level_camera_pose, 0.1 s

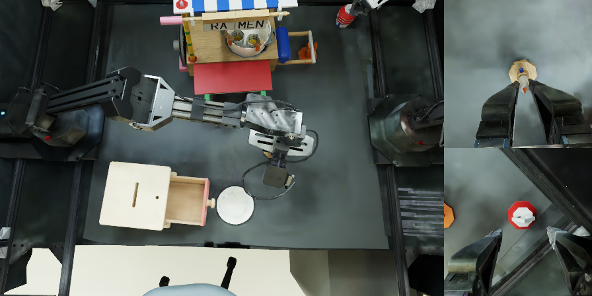R 385 725 581, -24 94 24, 71 0 71, 59. L 132 771 181, -3 100 0, -98 -3 20, 11. Camera 818, -1 97 22, 100 1 0
R596681395476594524571500571059 L533693295497600500402497520011

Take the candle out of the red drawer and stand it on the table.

R596681395476594524571500571060 L534693295498600500402498519000
